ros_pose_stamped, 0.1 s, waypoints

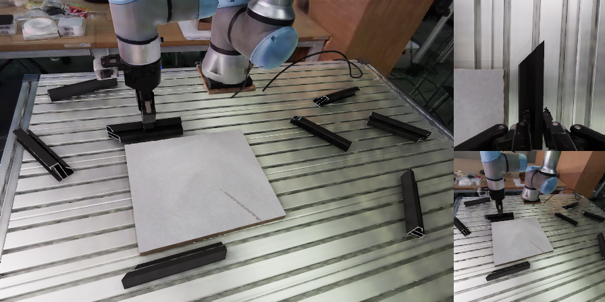R 220 -267 37, 1 1 -100, -100 -3 -1, 17. Camera 744 -295 494, -63 30 -72, 30 95 13
pose: {position: {x: 0.2196, y: -0.2669, z: 0.0370}, orientation: {x: -0.717, y: 0.697, z: 0.001, w: 0.004}}
gripper: {position: 0.0172}

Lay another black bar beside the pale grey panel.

pose: {position: {x: 0.2201, y: -0.2658, z: 0.0393}, orientation: {x: -0.719, y: 0.695, z: 0.001, w: 0.004}}
gripper: {position: 0.0480}
